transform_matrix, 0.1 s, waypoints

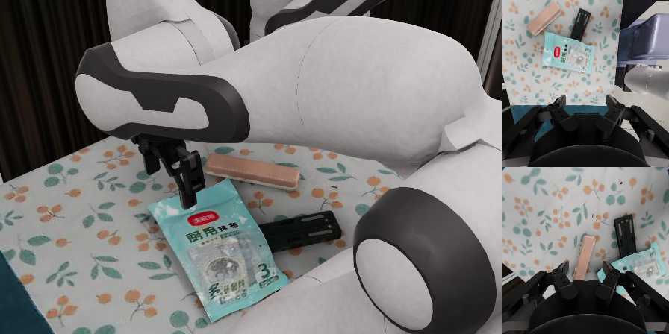R 507 -75 158, 0 0 -100, -79 61 1, 72. L 321 257 314, -3 -2 -100, -100 -3 3, 85. Camera -323 598 1010, 59 -44 -68, -60 -80 0
right matrix: -0.611 -0.791 -0.005 0.507 -0.791 0.611 0.004 -0.075 0.000 0.006 -1.000 0.158; gripper: 0.072
left matrix: 0.030 -0.999 -0.028 0.321 -0.999 -0.030 -0.019 0.257 0.018 0.029 -0.999 0.314; gripper: 0.085

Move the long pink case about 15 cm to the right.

right matrix: -0.663 -0.749 -0.003 0.529 -0.749 0.663 0.003 -0.056 0.000 0.004 -1.000 0.121
